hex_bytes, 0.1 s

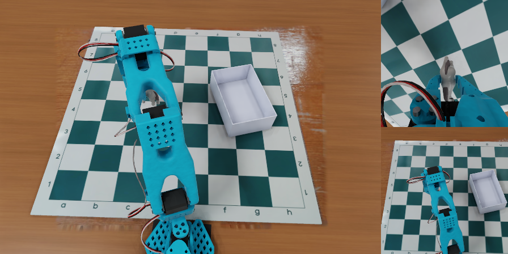R -76 404 343, -4 99 15, -46 11 -88, 20. Camera 476, 1 84 54, 100 -2 0

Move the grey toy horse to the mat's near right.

8B37F27BC7F7818791DD0
